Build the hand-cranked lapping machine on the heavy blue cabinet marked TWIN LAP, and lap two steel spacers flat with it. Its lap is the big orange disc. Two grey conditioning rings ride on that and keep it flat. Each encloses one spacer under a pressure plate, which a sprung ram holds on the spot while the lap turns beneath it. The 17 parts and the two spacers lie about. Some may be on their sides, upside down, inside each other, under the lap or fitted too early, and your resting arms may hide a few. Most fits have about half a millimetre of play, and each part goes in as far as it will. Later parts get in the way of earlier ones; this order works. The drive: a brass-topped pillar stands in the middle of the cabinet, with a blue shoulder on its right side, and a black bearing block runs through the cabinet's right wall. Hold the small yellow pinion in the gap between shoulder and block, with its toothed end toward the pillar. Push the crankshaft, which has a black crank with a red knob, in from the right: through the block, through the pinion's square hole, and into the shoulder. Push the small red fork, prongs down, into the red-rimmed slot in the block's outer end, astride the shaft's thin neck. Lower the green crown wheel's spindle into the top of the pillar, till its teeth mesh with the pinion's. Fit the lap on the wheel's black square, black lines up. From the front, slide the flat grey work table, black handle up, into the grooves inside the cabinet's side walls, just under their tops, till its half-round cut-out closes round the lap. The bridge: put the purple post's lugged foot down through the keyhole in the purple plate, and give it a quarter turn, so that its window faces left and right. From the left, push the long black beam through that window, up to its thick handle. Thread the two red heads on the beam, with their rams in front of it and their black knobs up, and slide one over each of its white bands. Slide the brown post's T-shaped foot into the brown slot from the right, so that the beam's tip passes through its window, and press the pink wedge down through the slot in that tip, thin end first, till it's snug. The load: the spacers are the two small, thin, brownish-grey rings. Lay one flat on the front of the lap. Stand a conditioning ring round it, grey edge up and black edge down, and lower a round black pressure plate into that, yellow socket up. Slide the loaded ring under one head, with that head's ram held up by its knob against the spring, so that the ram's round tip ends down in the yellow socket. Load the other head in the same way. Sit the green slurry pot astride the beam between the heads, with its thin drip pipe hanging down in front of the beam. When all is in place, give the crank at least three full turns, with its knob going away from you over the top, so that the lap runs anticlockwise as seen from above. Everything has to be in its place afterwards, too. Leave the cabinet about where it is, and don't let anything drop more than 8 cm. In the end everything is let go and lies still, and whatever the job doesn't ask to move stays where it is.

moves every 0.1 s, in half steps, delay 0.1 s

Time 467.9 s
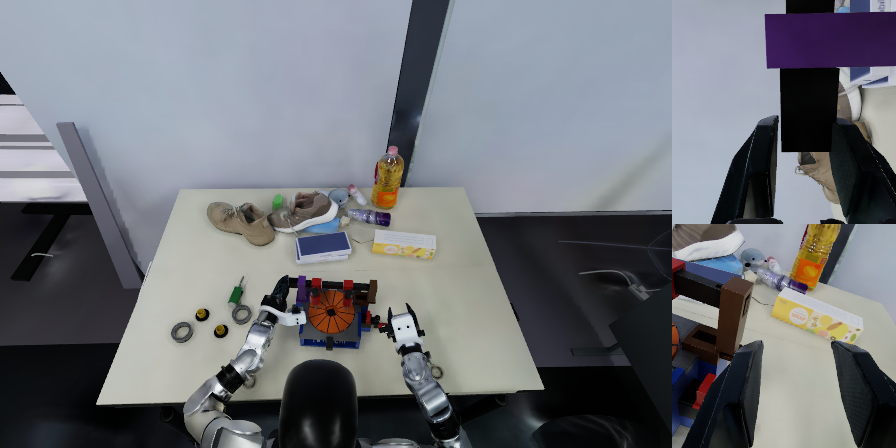C549 R548700356487513598594469517038e570712276 L475708379533501595499600500026e435713299

R537478507524488464506
R531486510521488462506
R527494510521486462500
R527498510519486461500
R527500510519486461500
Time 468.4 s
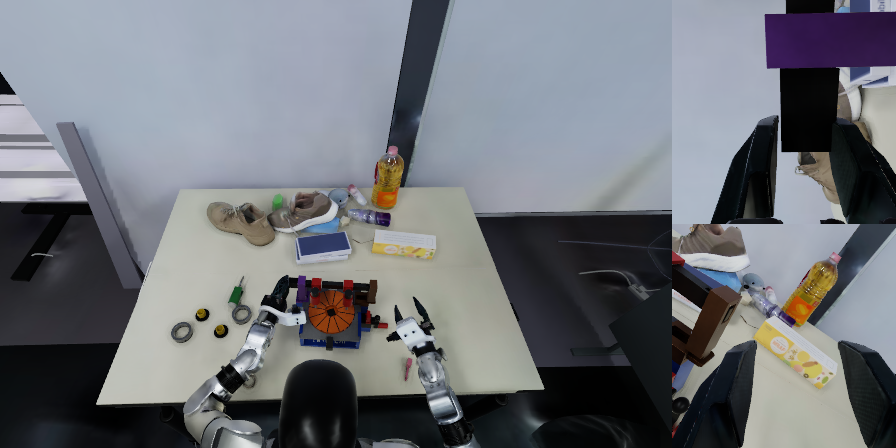C549 R551696356475502597581446522045e574708270 L475708379533501595499600500026e435713299

R525502510519486461505
R525504510519488461505
R523502510519486461506
R523502508519486461500
R521506511519486461500
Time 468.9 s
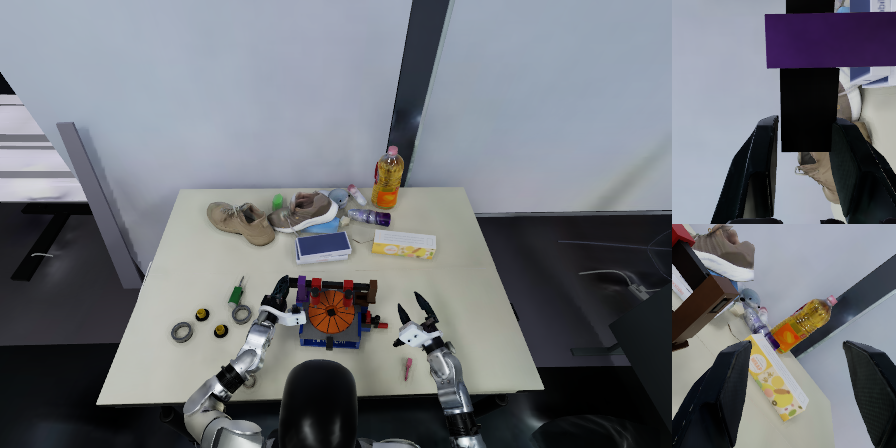C549 R553695359459495591558421522052e575707271 L475708379533501595499600500026e435713299

R519510513519486461500
R509520519517486463500
R504530522517486463500
R492544529515486463505
R484556533515488463505
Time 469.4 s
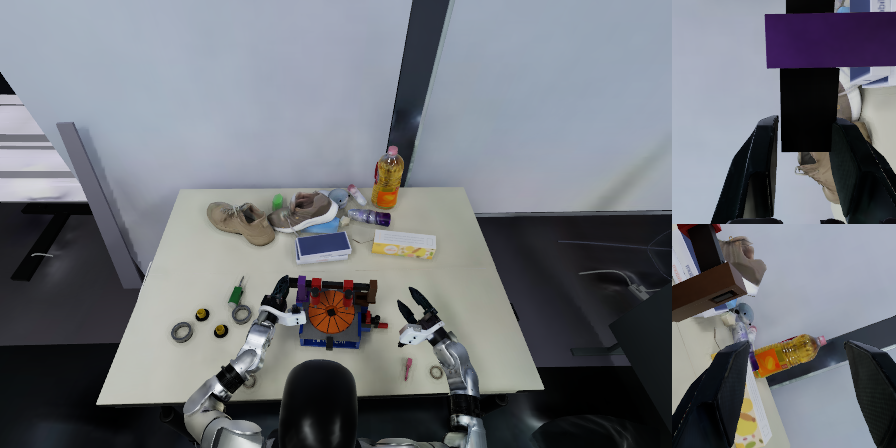C549 R551696362445494583533407515053e574706279 L475708379533501595499600500026e435713299

R480558535514490469500
R484560531508492473500
R490552525505496480500
R499536516501500488500
R501526514503500492500
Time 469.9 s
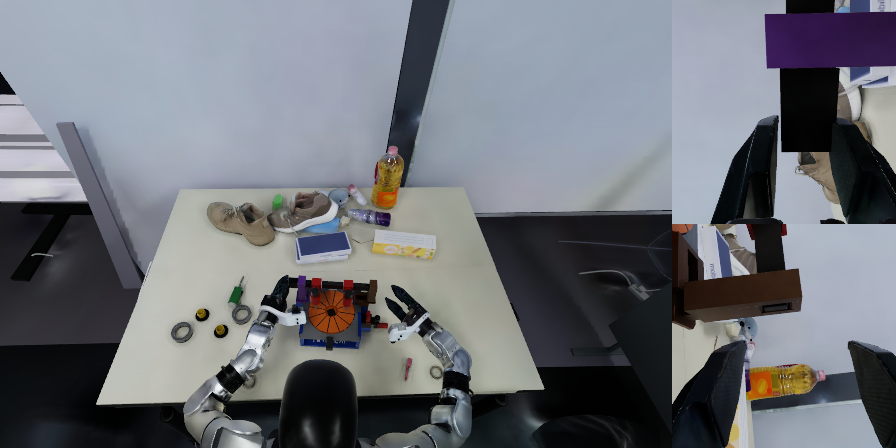C549 R543706369434499575509401506057e569705292 L475708379533501595499600500026e435713299

R503520514504502494500
R503518514504502494500
R505516512502502496500
R505512514502502496500
R509510509
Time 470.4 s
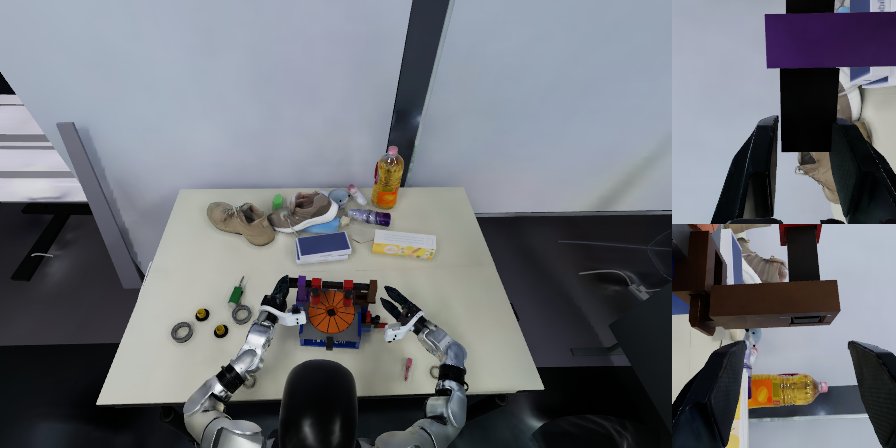C549 R541710371432500573503400503057e567705296 L475708379533501595499600500026e435713299

R509510509502504498500
R507508510
R507508510502504498500
R511504507
R515500507
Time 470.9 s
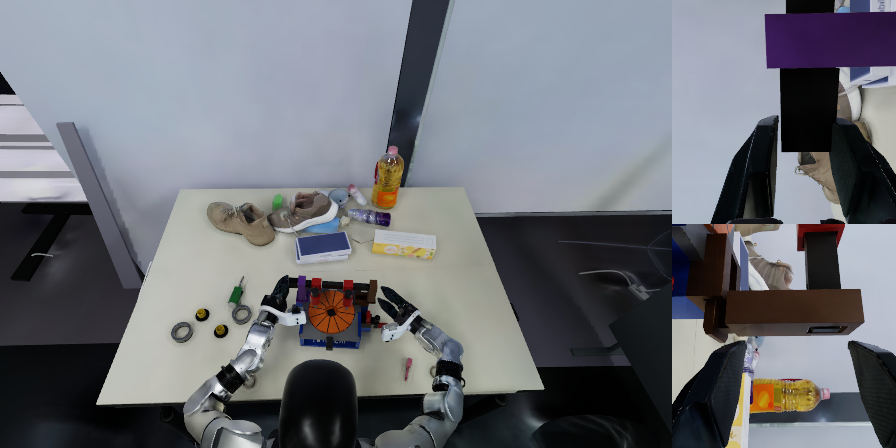C549 R539712372431502572499400502057e566704298 L475708379533501595499600500026e435713299

R514496505
R514496505
R512496505
R514496505502506504500
R514496503
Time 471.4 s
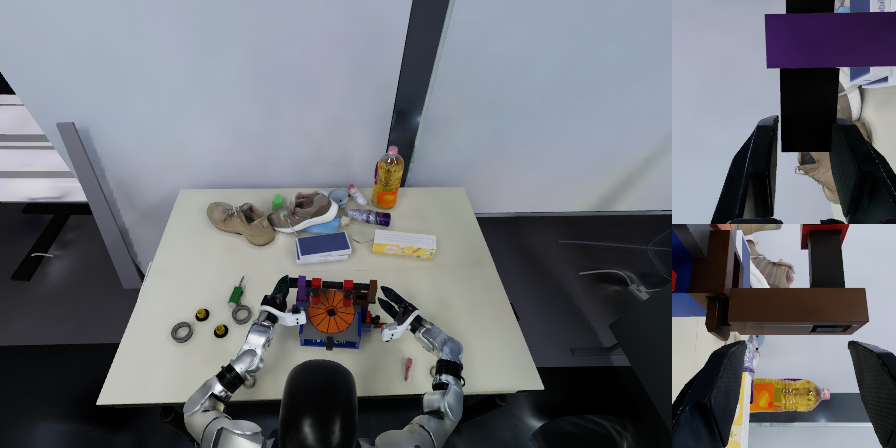C549 R539713373431502572499400502057e566704298 L475708379533501595499600500026e435713299

R514496503
R514496503
R514496505
R516496505500506502500
R516496505500506502500
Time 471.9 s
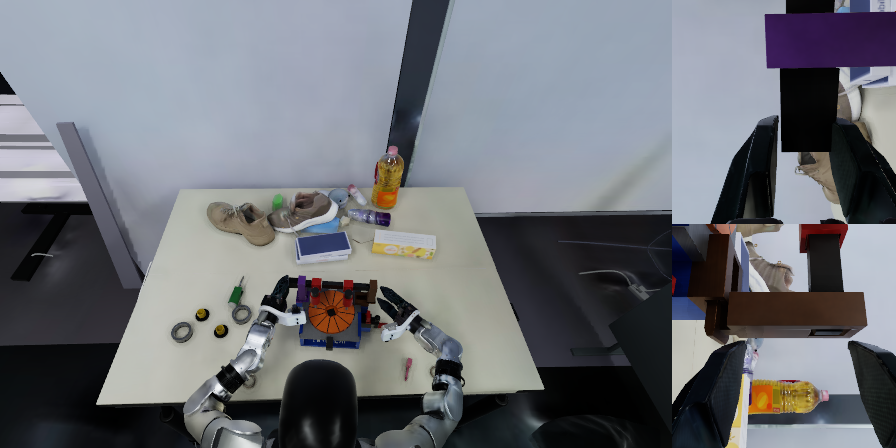C549 R539713372430502572499400502057e566704298 L475708379533501595499600500026e435713299

R516496505500506504500
R516496505500506504500
R516494505500506504500
R514494505
R514494505502506502500
R513490509502506504500
R509488511502506504500
R507486514500508504500
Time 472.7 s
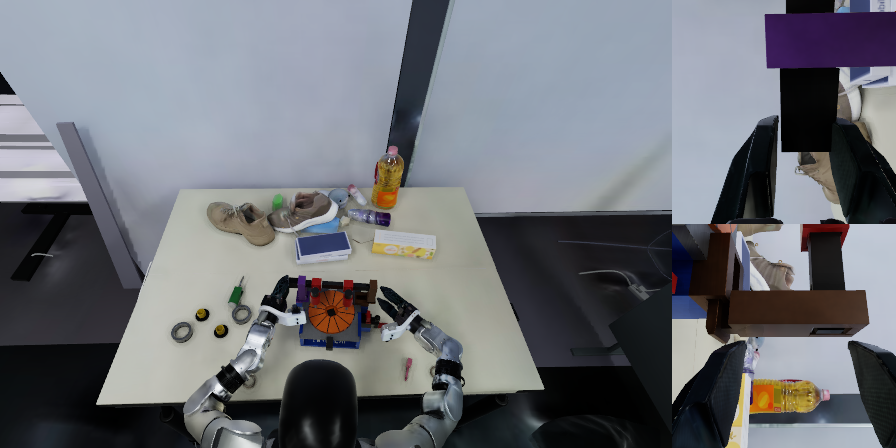C549 R539712373430502572499400502057e566704299 L475708379533501595499600500026e435713299

R507486514500508504500
R505484512502508500500
R505490510502506494500
R504488506502506498500
R506490504502506506500
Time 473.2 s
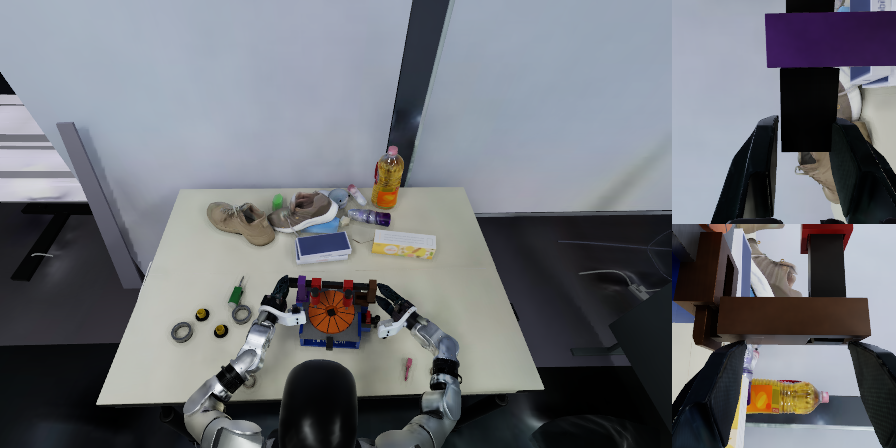C549 R537712374431505573495400502057e565704299 L475708379532500595499600500026e435713299

R506490504503506516500
R504492504504504522500
R504492504503504520500
R508494503501504516500
R506492506500504504500
